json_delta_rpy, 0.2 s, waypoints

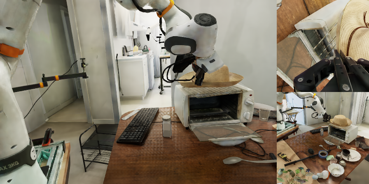R 719 244 273, 32 55 -77, 56 55 62, 4. Camera 241 -475 489, 23 93 -28, 96 -26 -8

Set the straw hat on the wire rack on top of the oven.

{"arm": {"position": {"x": 18.1, "y": 8.2, "z": -17.9}, "rotation": {"roll": -0.1, "pitch": -0.7, "yaw": -1.2}, "grip": 0.00}}
